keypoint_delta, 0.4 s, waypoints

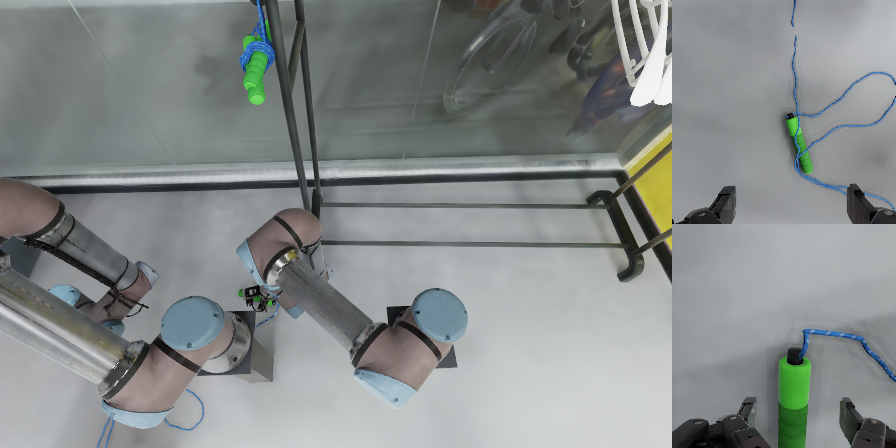R -313 1445 467, -29 95 9, -29 0 -96, 70. L -724 1140 252, -12 99 -6, 33 -2 -94, 87. Camera 1506, -1 87 50, 100 1 0

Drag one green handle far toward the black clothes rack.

R505549499499499500499499500 L500500500502500496499500504
